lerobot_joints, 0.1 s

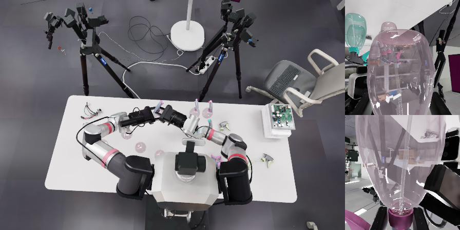R joints -54 -26 57 -90 156 -10 -75, 398 165 289, 44 87 -22, -89 45 -2, 29. L joints -59 75 -83 -90 25 -30 -124, 397 175 235, 42 -80 -42, 89 46 1, 70. Camera -6 52 1386, 32 2 -95, 5 -100 0
{"right_j1.pos": -54.1, "right_j2.pos": -26.4, "right_j3.pos": 57.0, "right_j4.pos": -89.8, "right_j5.pos": 156.3, "right_j6.pos": -9.6, "right_j7.pos": -74.7, "right_grip.pos": 33, "left_j1.pos": -58.5, "left_j2.pos": 74.6, "left_j3.pos": -82.8, "left_j4.pos": -90.4, "left_j5.pos": 25.2, "left_j6.pos": -29.7, "left_j7.pos": -123.8, "left_grip.pos": 79}

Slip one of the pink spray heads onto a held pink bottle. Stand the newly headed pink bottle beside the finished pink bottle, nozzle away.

{"right_j1.pos": -49.0, "right_j2.pos": -22.9, "right_j3.pos": 52.3, "right_j4.pos": -92.0, "right_j5.pos": 160.4, "right_j6.pos": -14.9, "right_j7.pos": -75.2, "right_grip.pos": 0, "left_j1.pos": -58.6, "left_j2.pos": 74.5, "left_j3.pos": -82.9, "left_j4.pos": -90.5, "left_j5.pos": 25.2, "left_j6.pos": -29.8, "left_j7.pos": -123.9, "left_grip.pos": 33}
